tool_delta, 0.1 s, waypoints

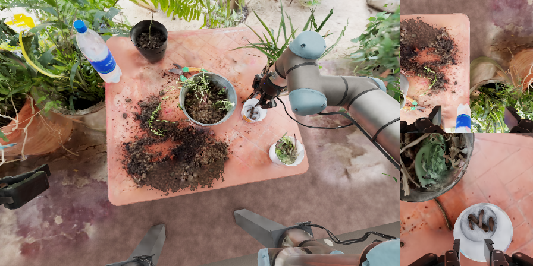R 277 667 312, -5 100 -2, 32 -1 -95, 36. L -290 360 15, -8 89 44, -99 -2 -14, 87. Camera 773, 8 96 25, 100 -8 0

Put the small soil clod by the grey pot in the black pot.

R501500498500500500500
